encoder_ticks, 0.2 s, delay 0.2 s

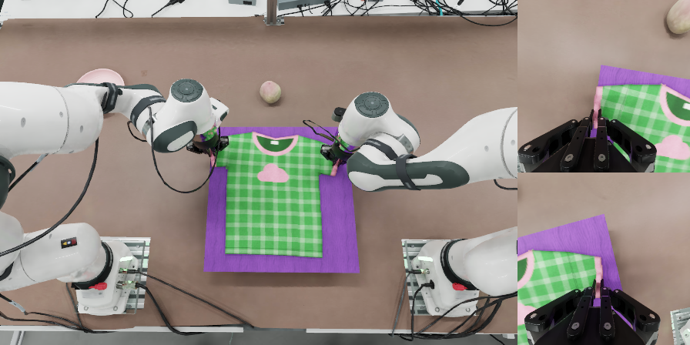R joints 20 -1 27 -148 0 147 63, 304 -203 104, 1 -1 -100, -28 -96 0, 11. L joints 16 8 -58 -142 9 144 -58, 341 201 105, 0 0 -100, 13 -99 0, 11. Camera -39 31 1042, 32 2 -95, 0 -100 -2
2272,2040,2351,369,2044,3723,2759,11,2232,2136,1387,432,2150,3692,1385,11

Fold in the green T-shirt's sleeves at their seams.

2273,2040,2351,369,2042,3723,2763,0,2230,2136,1389,432,2149,3692,1379,0
